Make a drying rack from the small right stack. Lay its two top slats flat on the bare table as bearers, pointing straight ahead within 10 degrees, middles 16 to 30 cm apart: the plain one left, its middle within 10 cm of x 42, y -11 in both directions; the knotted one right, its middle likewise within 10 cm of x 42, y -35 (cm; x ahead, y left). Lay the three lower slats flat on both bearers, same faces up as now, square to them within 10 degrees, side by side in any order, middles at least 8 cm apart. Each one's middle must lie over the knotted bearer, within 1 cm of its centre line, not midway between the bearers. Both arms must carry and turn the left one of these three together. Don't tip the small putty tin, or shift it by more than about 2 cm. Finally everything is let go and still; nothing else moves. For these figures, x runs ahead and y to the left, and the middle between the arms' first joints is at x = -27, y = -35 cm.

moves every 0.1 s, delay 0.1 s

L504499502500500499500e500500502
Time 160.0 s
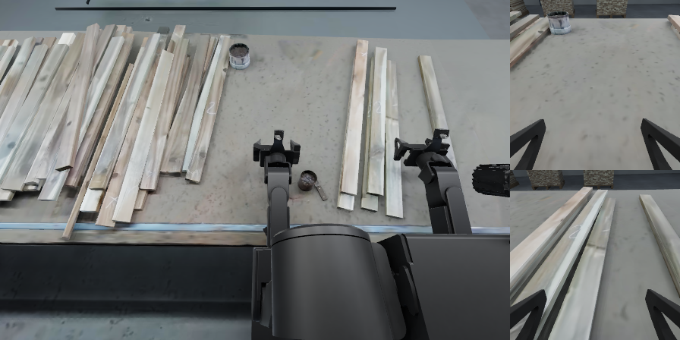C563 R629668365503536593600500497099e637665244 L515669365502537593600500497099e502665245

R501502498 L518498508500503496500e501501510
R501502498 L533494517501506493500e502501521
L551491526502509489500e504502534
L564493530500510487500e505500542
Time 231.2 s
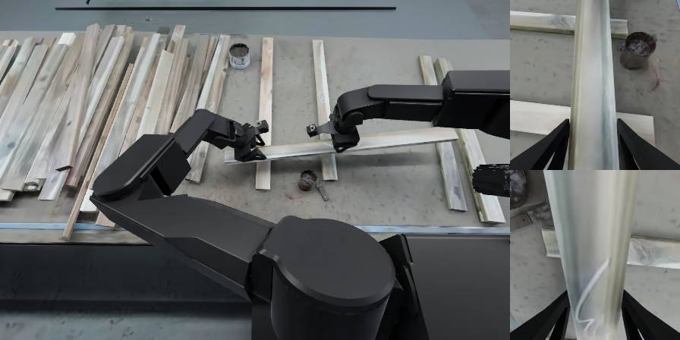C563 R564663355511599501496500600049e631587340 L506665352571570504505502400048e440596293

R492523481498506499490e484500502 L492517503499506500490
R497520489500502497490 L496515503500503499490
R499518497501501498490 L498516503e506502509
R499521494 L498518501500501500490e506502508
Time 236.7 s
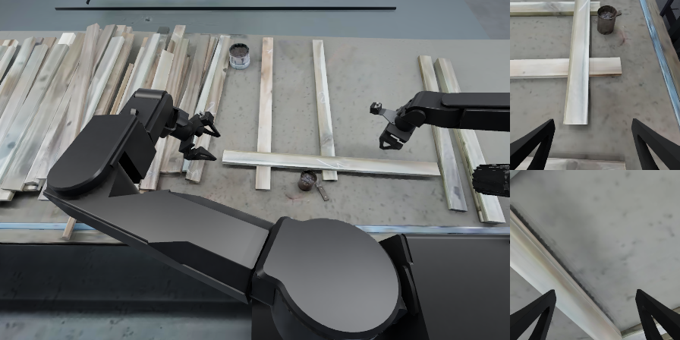C563 R607665363501599513559489580080e669578327 L470651346571571495493499400079e436578289

R540498513504514503500 L482493502e500486501
R533500508502511502500 L486493502
R528501508502509502500 L491495502
R530500510503511503500 L497494503
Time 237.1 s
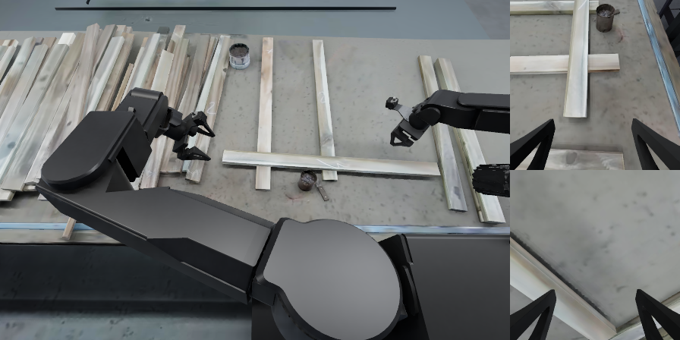C563 R617664366499599517568488572080e676579322 L466650346571571495493499400079e436575289

R544500513503515502500 L498494503
R536501510502512501500e519506483 L498494503
R532501510502511502500e516507484 L498494503
R533501511503511503500 L498496502
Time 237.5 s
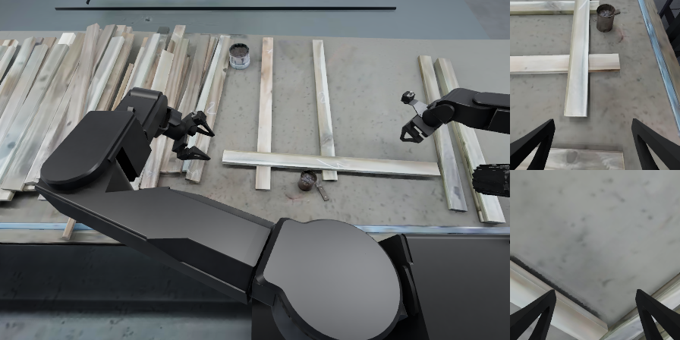C563 R627664370497598520578489562080e682579316 L466650346571571495493500400079e436575289

R546500514504515502500 L499498501
R537500510503512501500 Le501494503
R532501508502510501500 Le502494503
R534501510503512502500 L498500500
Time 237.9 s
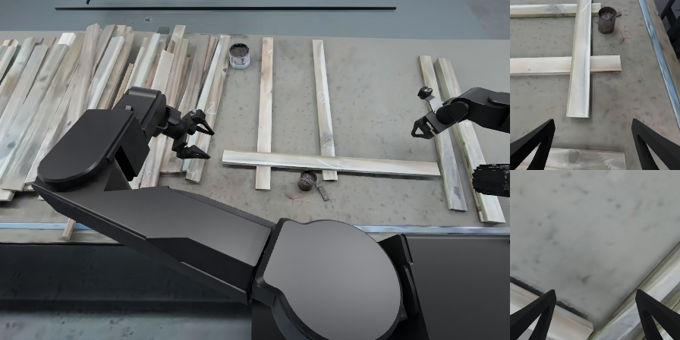C563 R638664373497597525585489551080e687580311 L466649347571570496494501400079e436574289

R546500513503515502500
R537501508502511501500
R535500509502511501500e510506486
R536500510503512503500e510507486
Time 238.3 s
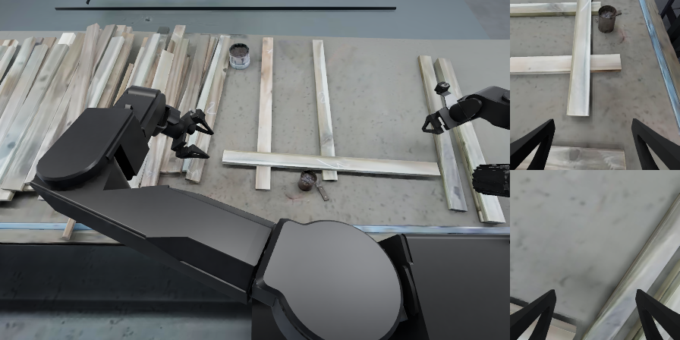C563 R649664377498596529591490539080e690580308 L465649347571571496493501400079e436573289

R546501512504515503500
R540500507502512501500
R536500507502511501500
R536500509503512502500
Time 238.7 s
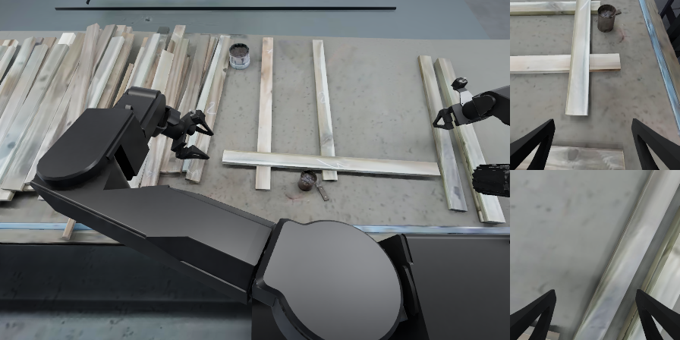C563 R660664381498594533596492526080e693582304 L465649347571571496494500400079e436573289

R547500511503515502500
R538500506502511501500
R538500506502511501500 Le502495504
R539500508503512502500 Le502494504
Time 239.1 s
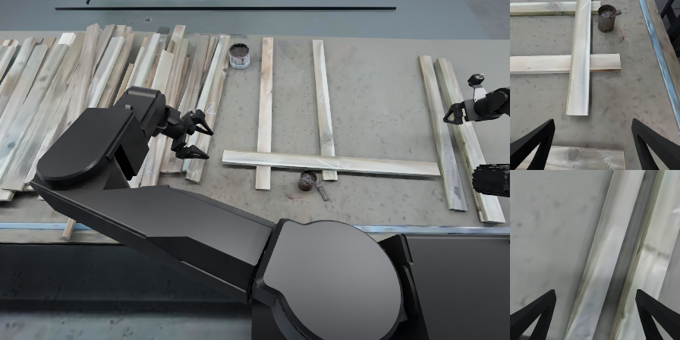C563 R671664384500593537599495513080e694583302 L466649347571570496494501400079e436573290

R548500511504515502500 L498501499
R537500506502511501500e504507493
R535503504502511500500e503509494
R533506505503511501500
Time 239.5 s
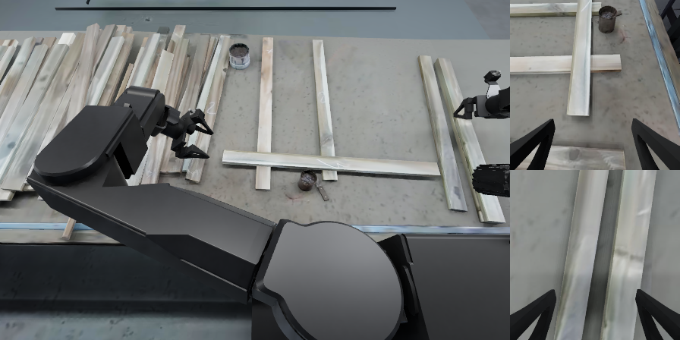C563 R681664388502591541600499499080e695584301 L465648347571570496494501400079e436572290

R534506505502510502500
R528505505501509501500
R518503503501506500500
R505508502
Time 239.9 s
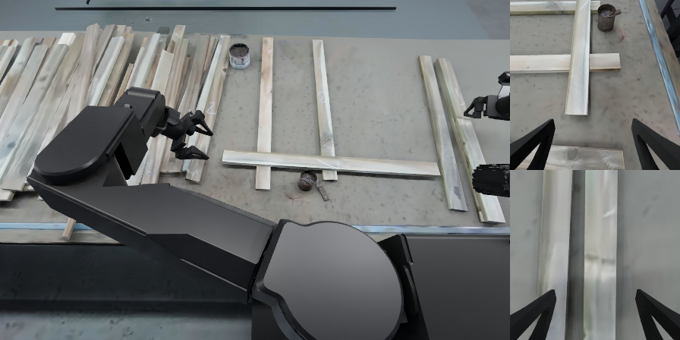C563 R692665389505590542599500488080e695586300 L465649346571571496494500400079e436572290

R500511502 L500498501
R499513501 L500498501
R498511502
R497510503
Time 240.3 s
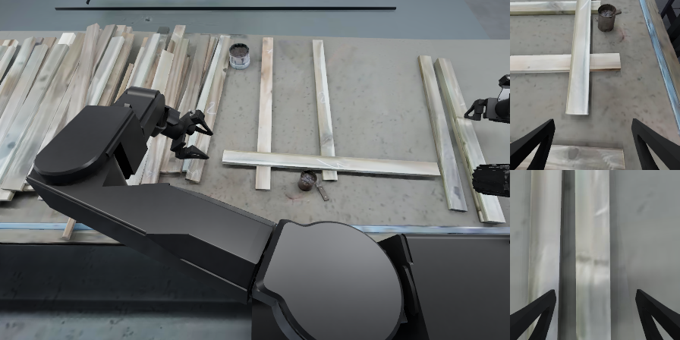C563 R694668389506590543599500487080e694587300 L465649347570571496494501400079e436572290

R498510502
R498511502
R498510502
R498506502 Le502496503
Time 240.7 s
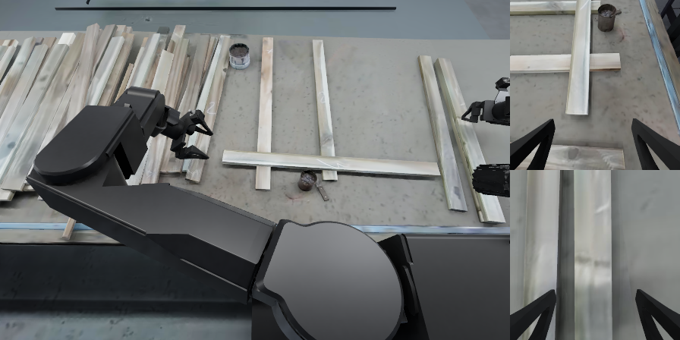C563 R694671389506590543599500487080e694589301 L465649347570571496494501400079e436571290

R498503502 Le502496503
R497502502
R498502502
R498503502
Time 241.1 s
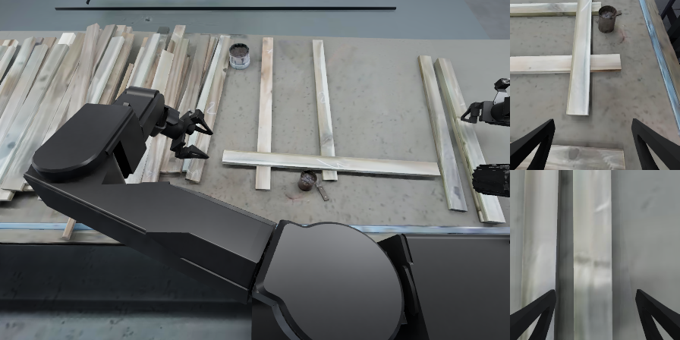C563 R694672389506590543599500487080e693589302 L465648347571570497494501400079e437570290

R498502501
R498502500
hold
hold
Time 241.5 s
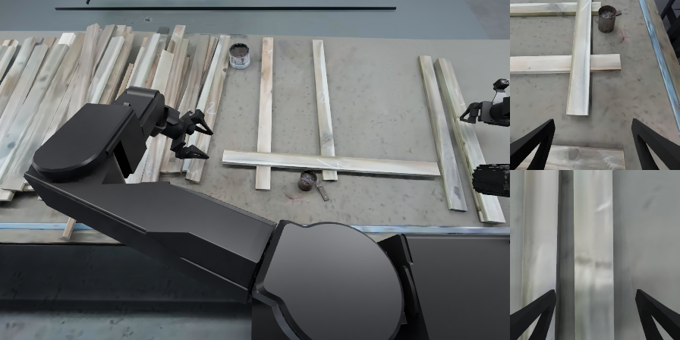C563 R694672390506590543599500487080e693590302 L465649347571570496494501400079e437570291

hold
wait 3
R499507501
R499513500
R499515499
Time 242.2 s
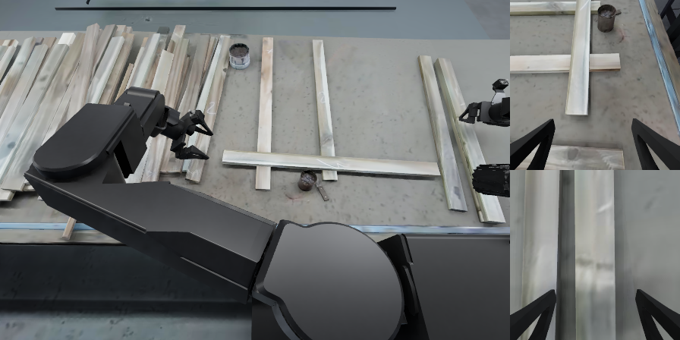C563 R693674390505590543599500487080e692590302 L465649346571571496494501400079e437570291

R501509499
R503506500
R503506500
R502509499
